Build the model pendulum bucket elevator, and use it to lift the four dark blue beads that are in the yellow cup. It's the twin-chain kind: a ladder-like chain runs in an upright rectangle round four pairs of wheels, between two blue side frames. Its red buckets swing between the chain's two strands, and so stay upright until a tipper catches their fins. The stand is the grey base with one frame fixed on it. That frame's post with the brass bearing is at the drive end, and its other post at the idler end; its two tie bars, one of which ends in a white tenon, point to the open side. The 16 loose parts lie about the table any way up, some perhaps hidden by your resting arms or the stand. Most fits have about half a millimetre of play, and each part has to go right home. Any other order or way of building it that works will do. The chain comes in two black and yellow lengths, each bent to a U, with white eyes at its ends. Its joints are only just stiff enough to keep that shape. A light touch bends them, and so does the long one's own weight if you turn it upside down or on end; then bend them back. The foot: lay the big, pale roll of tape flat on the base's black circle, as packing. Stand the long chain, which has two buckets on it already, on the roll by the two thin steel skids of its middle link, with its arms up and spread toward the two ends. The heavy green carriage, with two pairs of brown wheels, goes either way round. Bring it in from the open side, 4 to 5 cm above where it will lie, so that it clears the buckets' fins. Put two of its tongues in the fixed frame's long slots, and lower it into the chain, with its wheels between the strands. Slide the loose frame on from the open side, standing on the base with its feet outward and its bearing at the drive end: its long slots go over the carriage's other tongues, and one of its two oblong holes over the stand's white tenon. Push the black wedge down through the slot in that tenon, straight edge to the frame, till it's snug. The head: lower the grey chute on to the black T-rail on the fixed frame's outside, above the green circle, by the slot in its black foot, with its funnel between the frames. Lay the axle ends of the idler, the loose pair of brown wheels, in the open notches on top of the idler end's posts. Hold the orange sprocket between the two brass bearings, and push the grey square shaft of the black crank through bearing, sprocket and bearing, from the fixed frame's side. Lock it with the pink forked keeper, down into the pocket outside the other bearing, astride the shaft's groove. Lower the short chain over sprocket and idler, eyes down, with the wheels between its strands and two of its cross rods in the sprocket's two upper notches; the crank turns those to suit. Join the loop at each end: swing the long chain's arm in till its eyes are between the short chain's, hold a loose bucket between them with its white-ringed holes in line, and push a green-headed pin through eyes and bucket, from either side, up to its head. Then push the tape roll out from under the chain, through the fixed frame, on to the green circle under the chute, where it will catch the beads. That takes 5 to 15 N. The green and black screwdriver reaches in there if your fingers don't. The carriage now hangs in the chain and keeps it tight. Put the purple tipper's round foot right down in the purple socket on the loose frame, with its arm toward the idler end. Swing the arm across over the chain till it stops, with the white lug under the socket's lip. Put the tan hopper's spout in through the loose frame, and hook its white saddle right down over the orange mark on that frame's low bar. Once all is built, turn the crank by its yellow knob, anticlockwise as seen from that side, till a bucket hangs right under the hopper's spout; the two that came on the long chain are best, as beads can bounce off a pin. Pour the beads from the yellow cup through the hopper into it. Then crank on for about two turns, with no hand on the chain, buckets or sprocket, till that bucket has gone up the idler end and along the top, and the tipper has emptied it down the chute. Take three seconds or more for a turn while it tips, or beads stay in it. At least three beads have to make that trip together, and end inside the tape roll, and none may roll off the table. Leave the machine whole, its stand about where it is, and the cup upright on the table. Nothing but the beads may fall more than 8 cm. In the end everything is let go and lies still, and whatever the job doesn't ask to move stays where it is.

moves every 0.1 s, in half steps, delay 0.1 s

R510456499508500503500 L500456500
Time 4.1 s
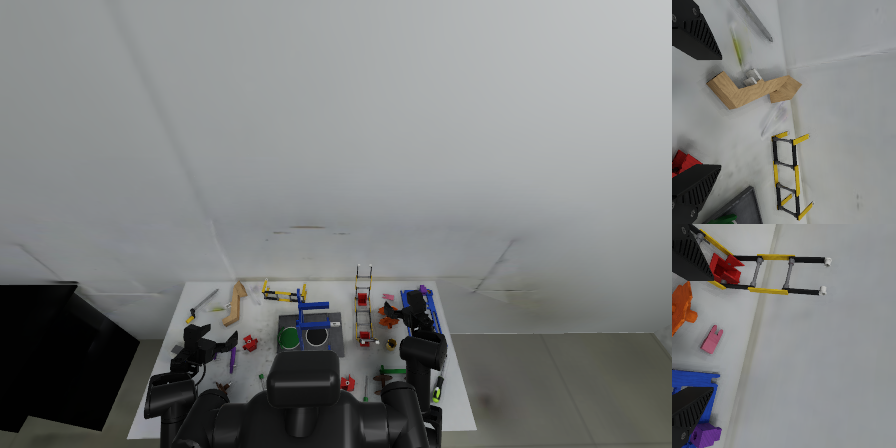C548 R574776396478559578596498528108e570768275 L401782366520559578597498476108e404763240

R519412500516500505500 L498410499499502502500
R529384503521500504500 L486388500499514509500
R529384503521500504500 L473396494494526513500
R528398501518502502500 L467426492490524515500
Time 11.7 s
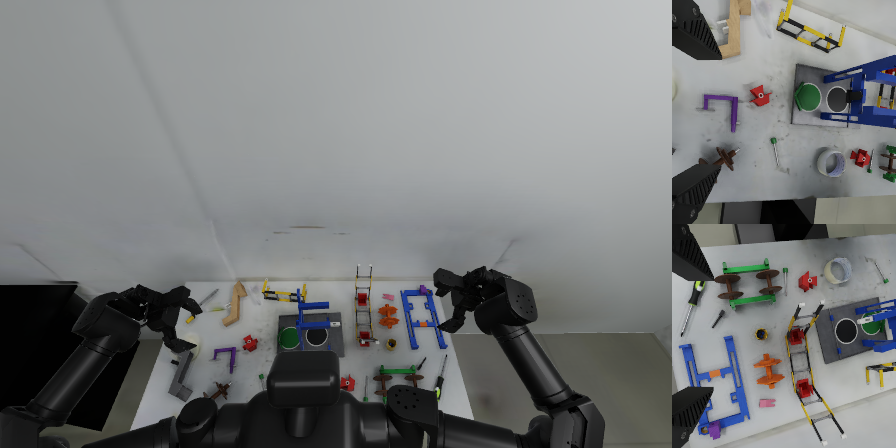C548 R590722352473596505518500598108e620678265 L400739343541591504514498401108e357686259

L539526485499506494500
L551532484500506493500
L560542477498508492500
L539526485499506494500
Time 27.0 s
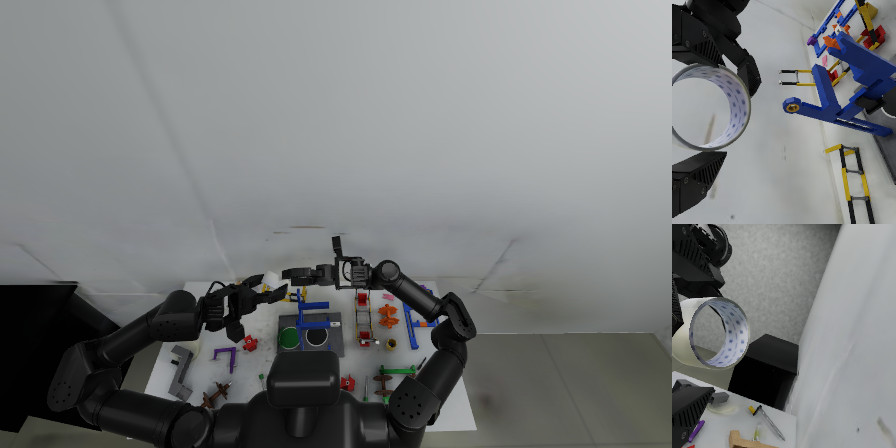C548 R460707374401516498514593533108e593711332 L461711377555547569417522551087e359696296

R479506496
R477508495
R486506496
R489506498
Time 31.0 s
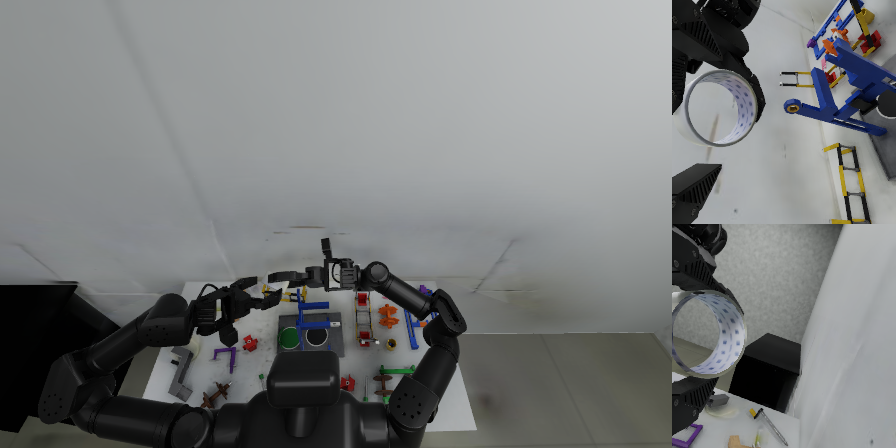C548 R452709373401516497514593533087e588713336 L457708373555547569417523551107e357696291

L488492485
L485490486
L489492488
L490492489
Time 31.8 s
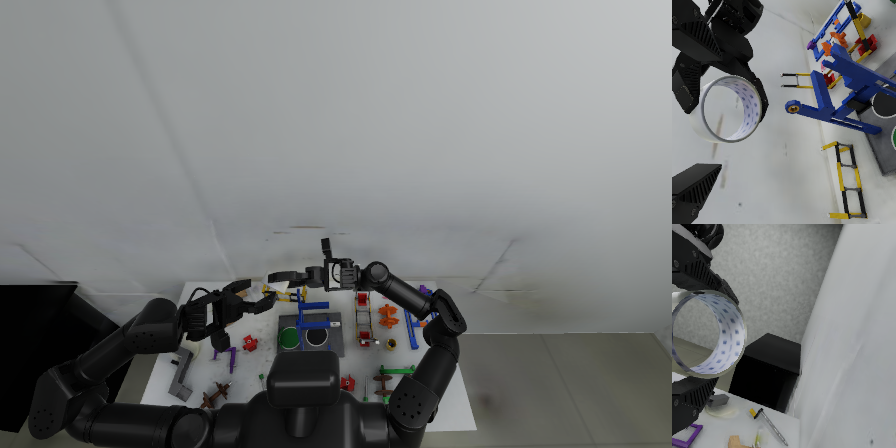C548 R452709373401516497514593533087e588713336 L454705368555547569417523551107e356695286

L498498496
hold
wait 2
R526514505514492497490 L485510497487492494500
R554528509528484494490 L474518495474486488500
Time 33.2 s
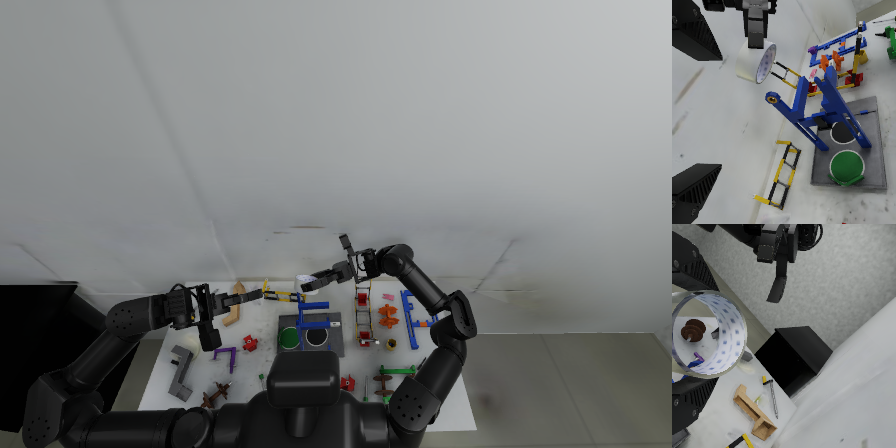C548 R478723378407530480506568573087e593708333 L442712366553563557418556514107e355697280

R550534497522486495490 L481518497476488489500
R551534502519490496490 L478520500479488488500
R547536495517492497490 L481518500481490490500
R554546490517490497490 L479518498478488490500
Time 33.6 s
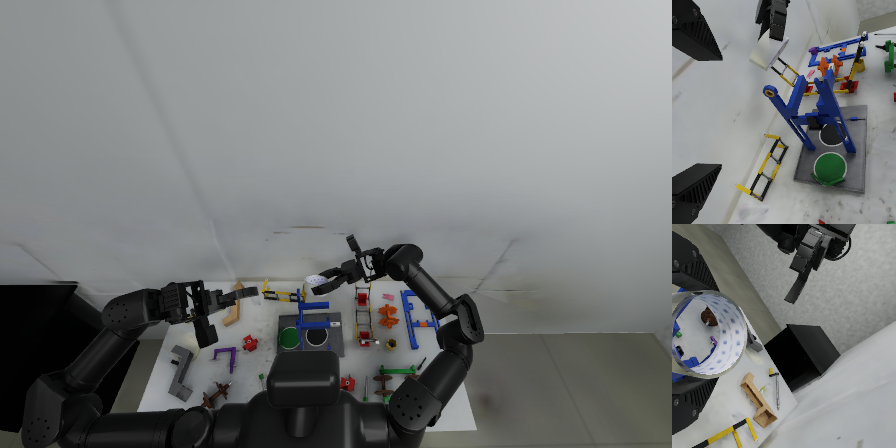C548 R487727379409535478502556583087e597708329 L439715365554566552422563500107e355697279

R561552487518490495490 L477520499478486490500
R559554486518492495490 L479522498476488489500
R559552486517492497490 L481522500476488489500
R559552486517492497490 L483522501476488489500
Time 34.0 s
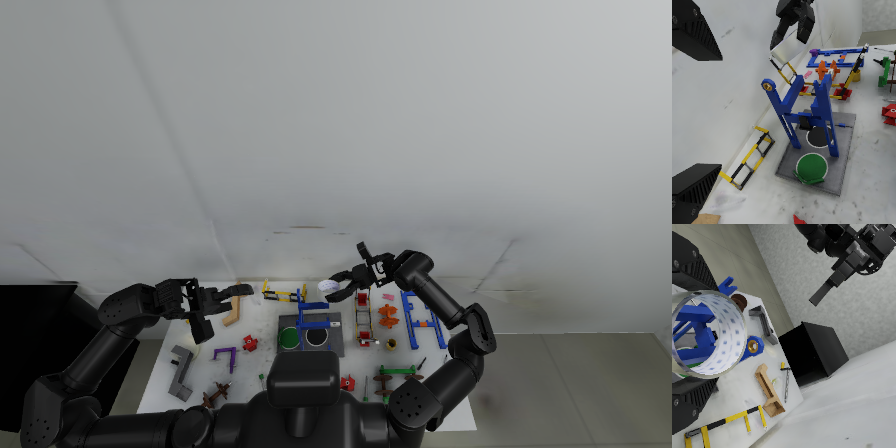C548 R498736377411541478498544590087e604709322 L435717364555570546428567484107e355698278

R561552487517492497490 L486524500478488490500
R559552486517490497490 L487526501477488492500
R559554486517490497490 L490526501475488491500
R549562484517490497490 L494528501476488489500
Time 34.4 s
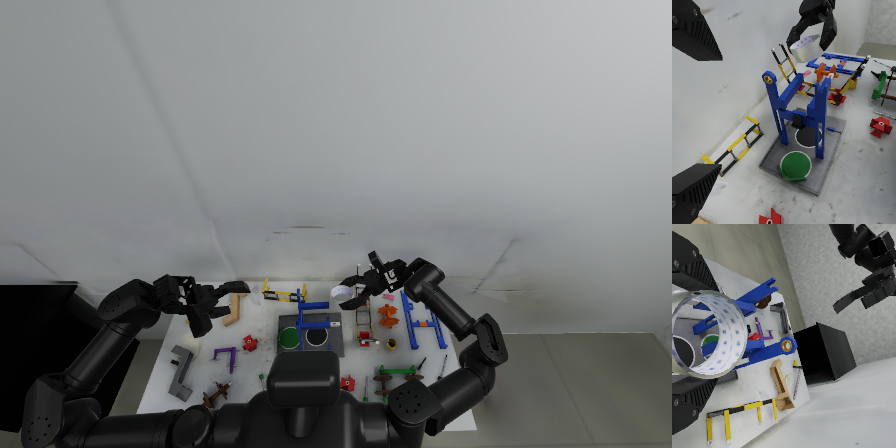C548 R510745376413545478492530595087e610709314 L433721364557572539435569468107e355698278

R540570483517490497490 L496532502475488491500
R534570481516490498490 L496530502475488491500
R511570483510492499490 L501528503477488492500
R487574484506492502490 L501530503477488492500
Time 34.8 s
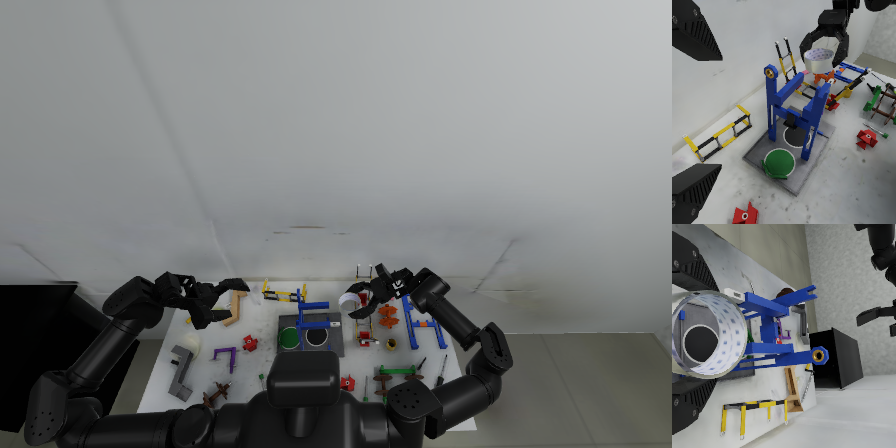C548 R517756374416549479486517597087e612712310 L432725365559574533443567452107e355699279

R472576481506490502490 L502532501475490491500
R472578481506490502490 L499532502475490491500
R470576483506490502490 L499532502475488491500
R470576483506490502490 L499530502475488491500
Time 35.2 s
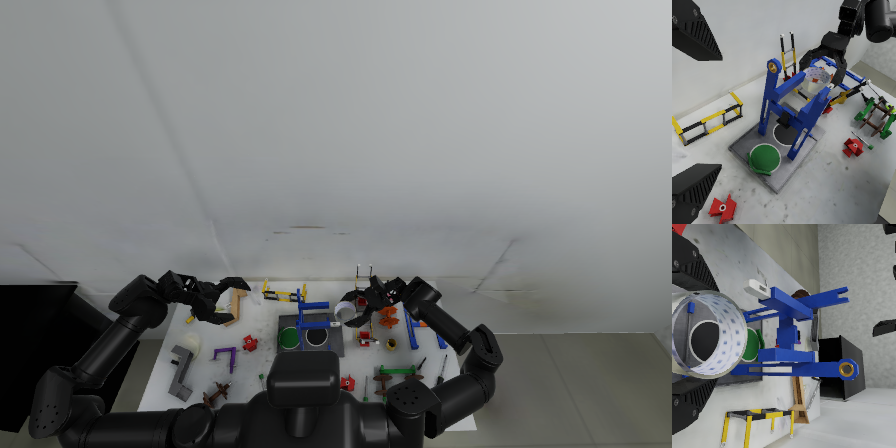C548 R513768372416549477480511597087e610717311 L433729365562574526450562439107e355700280

R469574482506490502490 L499532502475490491500
R472574481506492502490 L499532502478490490500
R472574481506492502490 L499532502477488492500
R462570482505492503490 L501532503473488490500
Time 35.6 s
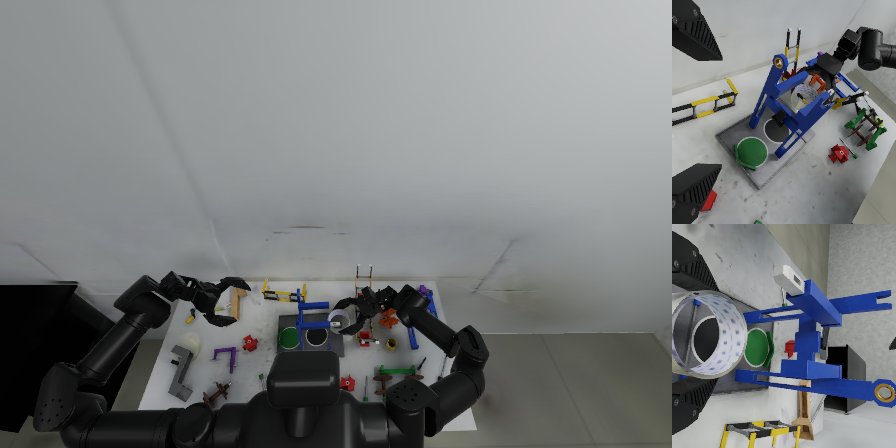C548 R507784369417550475473504596087e605725314 L433735366565573519461554425107e355701282

R452564483503492502490 L501534503472488489500
R458550484502494501490 L499532502477488492500
R453534488 L499534502475488491500
R441528492500498500490 L501536503468486486500
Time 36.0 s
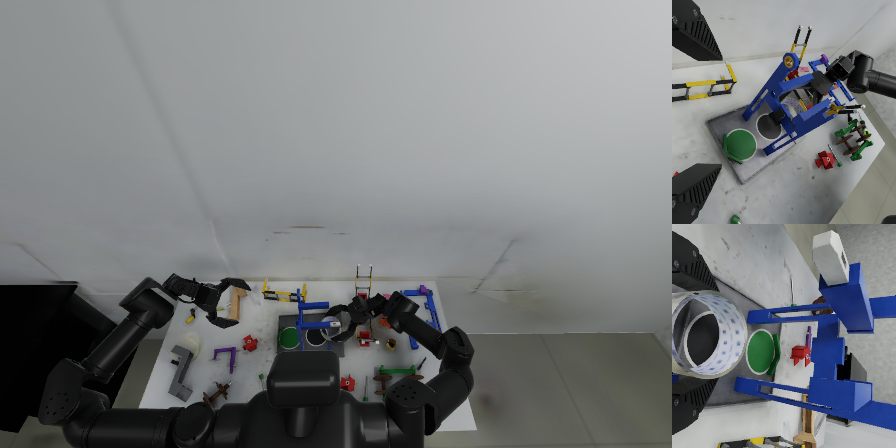C548 R498794367417549473469500595087e599732317 L433740366570571512472543414107e356702284

R436522489 L499540502467484488500
R444518490 L499536502472488491500
R457512493e478520505 L500530500477490492500
R474508495e486516500 L500520500486494496500
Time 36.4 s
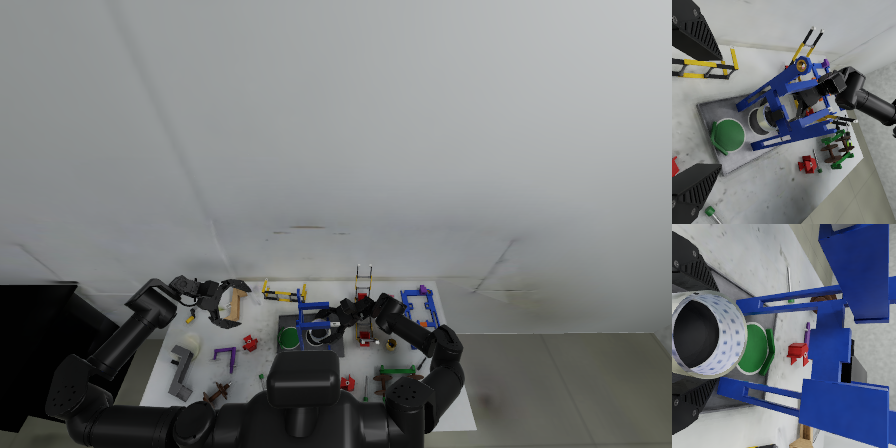C548 R487797366418549472468500595087e594735320 L433745367575566505483527405107e356703286

R491502496 L500524500483492493500
R499504494 L502526501478490490500
R501504496 L499532502477490492500
R501504496 L499520502488494497500
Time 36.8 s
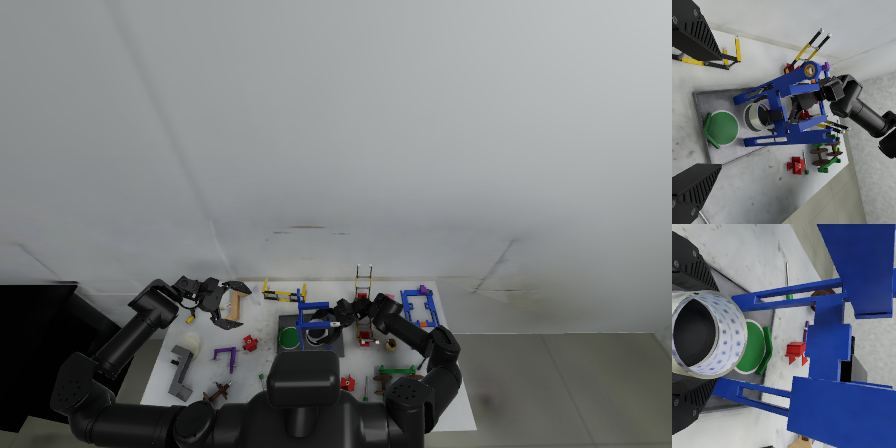C548 R485798366417549472468500595087e592737320 L433749367578562502490516402107e356704288

R499504497 L498518499489496498500
R499502497 L500518500486494496500
L501520498484494495500
L499520497486494496500
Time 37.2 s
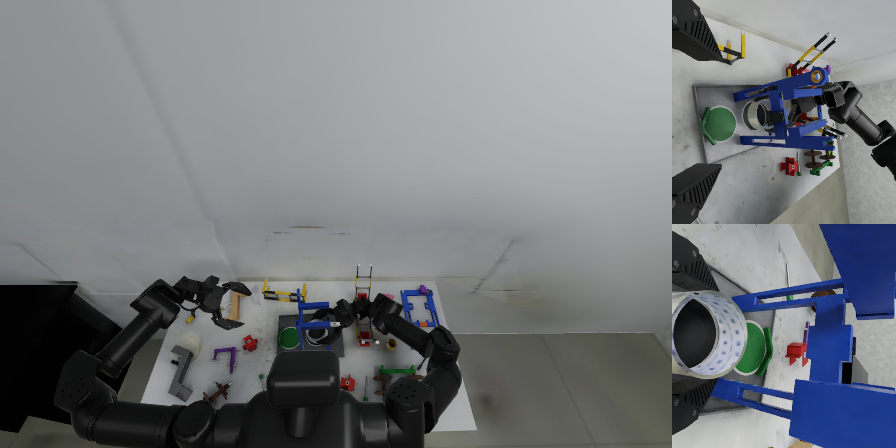C548 R485798365418549472468500595087e592737320 L433751368580560500494508400107e357705289

L498520499486494496500
L500518500488496497500
L501512498494498498500
L501508496
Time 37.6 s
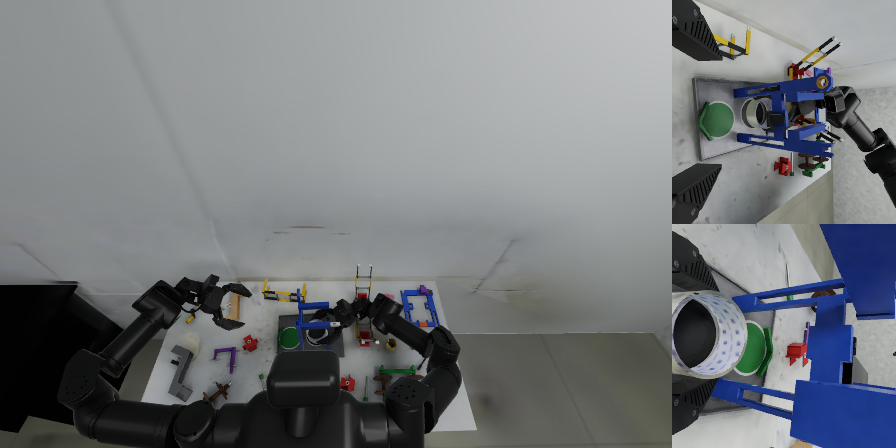C548 R485798365418549472468500595087e592737320 L433753368582558499498501400107e357706290

L499506497
L499506497
L499506497
L501504498
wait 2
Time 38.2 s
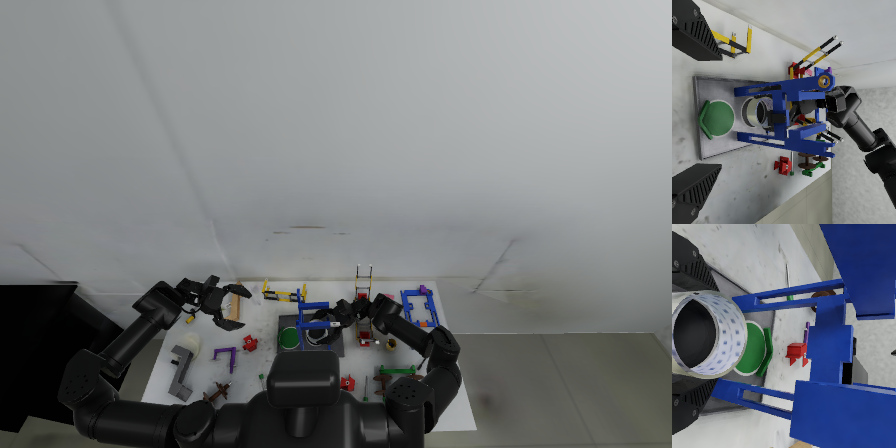C548 R485798365418549472468500595087e592737320 L433754368582557498498500400107e357706290

hold
R500506500
R500512500
R500514500
R501514498
R501516498
R499514497
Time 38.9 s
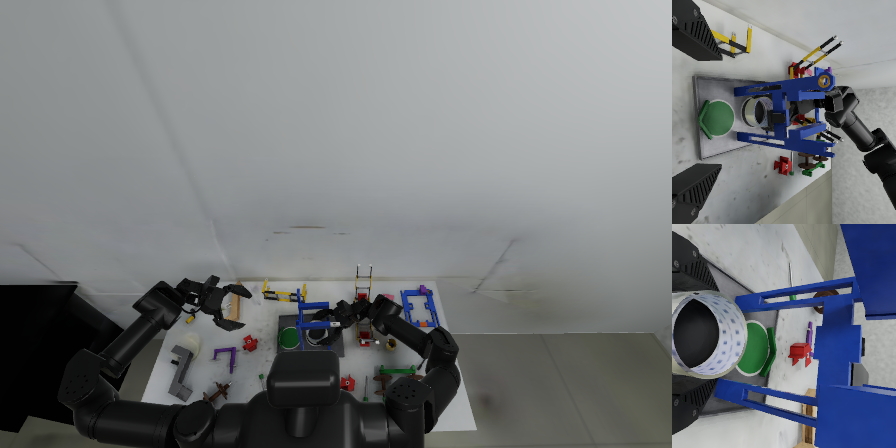C548 R485800365418549472468500595087e591738320 L433754368582557498498500400107e357706290

R498508499
hold
hold
hold
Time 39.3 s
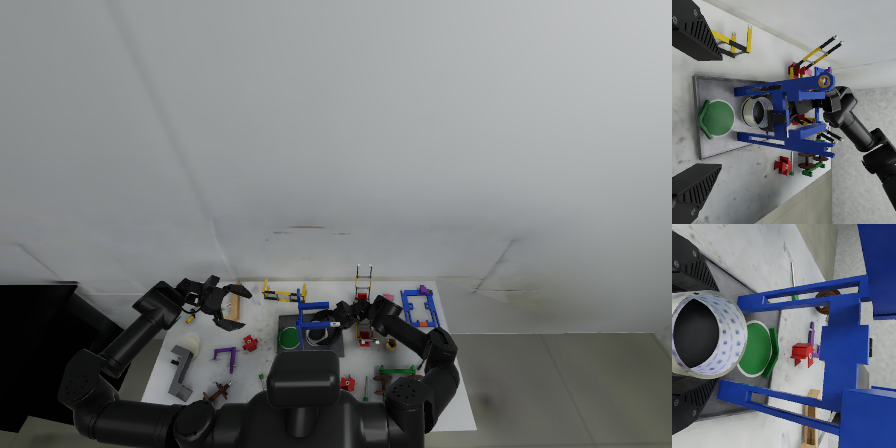C548 R485801365418549472468500595087e591739320 L433754368582557498498500400107e357706290

R500502500501500498520
R500502500501500498519
R500500500500500500518
R502500501500500500509
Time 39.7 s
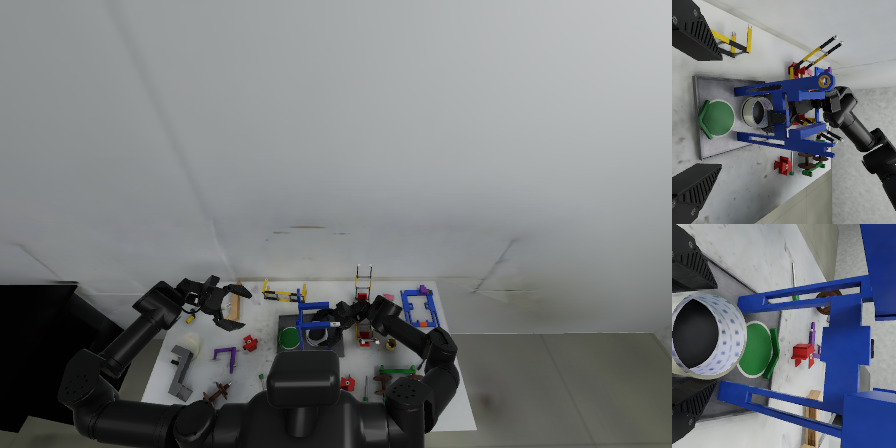C548 R485802365418550472468500595100e590738320 L433754368582557498498500400107e357706290

hold
hold
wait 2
R522486507
R543474514
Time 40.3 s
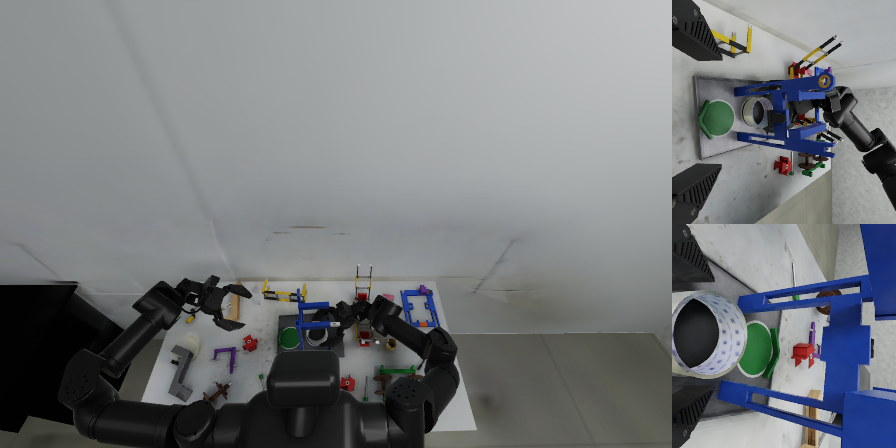C548 R486802365418550471467500595106e591738320 L433754368582557498498500400107e357706290

R555466529501504498500
R556462532502506497500
R535474523
R535476528499510494500
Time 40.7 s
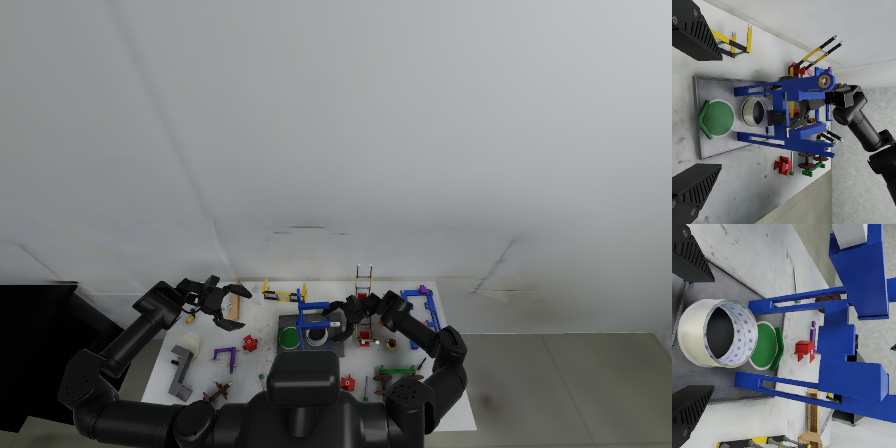C548 R495797369418551473469501595106e596734318 L433754368582557498498500400107e357706290

R542476535496514492500
R555468548499518490500
R533476529500510493500
R537478527501510496500
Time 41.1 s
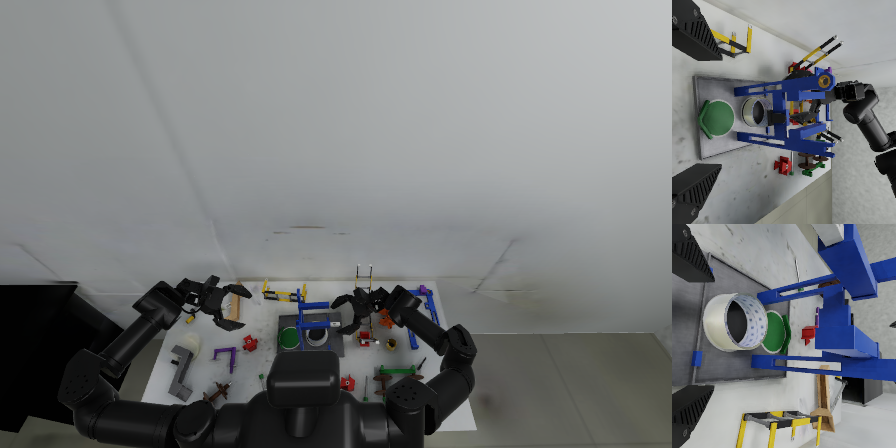C548 R504792376419555480479505598106e601729317 L433754368582557498498500400107e357706290

R548478529499512494500
R565476540499516490500
R537482524500510493500
R542492513502508497500
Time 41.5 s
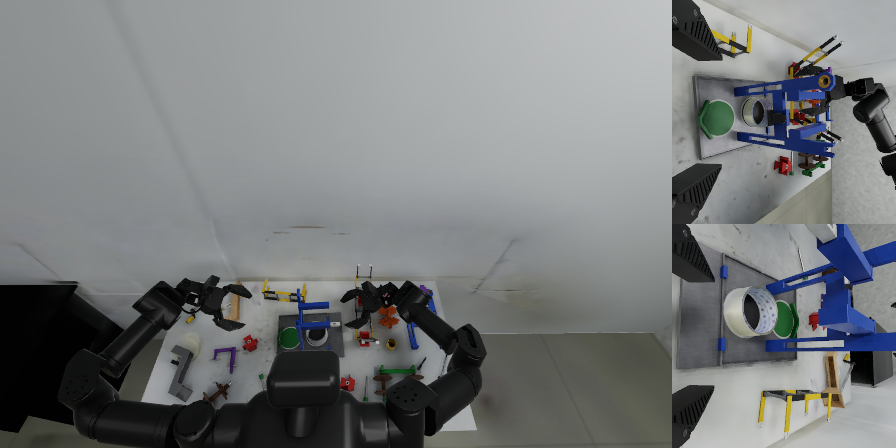C548 R513789381421559485486506599106e604725315 L433754368582557498498500400107e357706290

R558500507504508498500
R575504509505510496500
R549504506502506497500
R547504505501506498500
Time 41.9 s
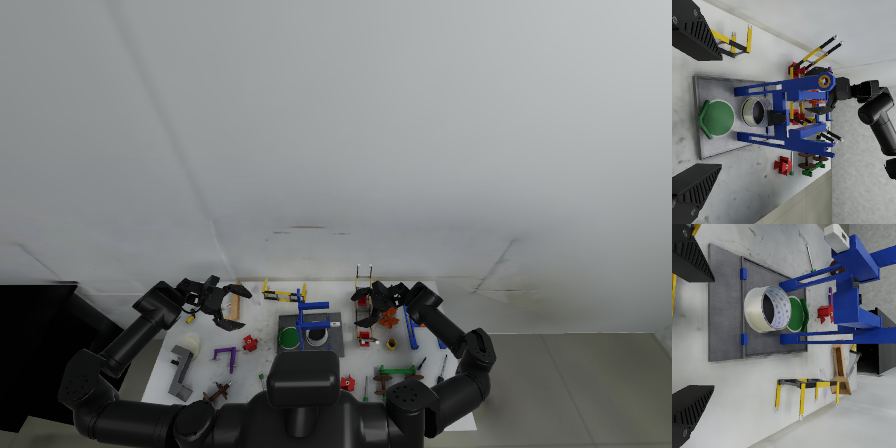C548 R525788383422562491492504600106e609721311 L433754368582557498498500400107e357706290

R560506504503506499500
R574510503504508498500
R551508502502506497500
R539504502501504498500
